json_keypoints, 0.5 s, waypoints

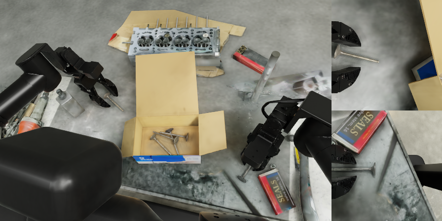R 289 -298 26, -27 13 -95, 43 90 0, 25. L 445 245 29, -11 -40 -91, -96 28 0, 45. Camera 38 -198 855, 42 23 -88, 22 -96 -14
{"right": {"points": [322.2, -313.5, 140.5, 279.8, -318.0, 26.2, 298.9, -277.5, 26.3]}, "left": {"points": [458.7, 292.8, 138.4, 414.0, 253.9, 29.2, 476.2, 235.6, 29.5]}}

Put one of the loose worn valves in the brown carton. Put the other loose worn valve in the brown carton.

{"right": {"points": [321.2, -313.3, 132.4, 283.6, -307.2, 18.2, 292.1, -289.1, 18.1]}, "left": {"points": [458.0, 291.0, 130.0, 435.0, 245.8, 20.8, 454.3, 240.1, 20.9]}}
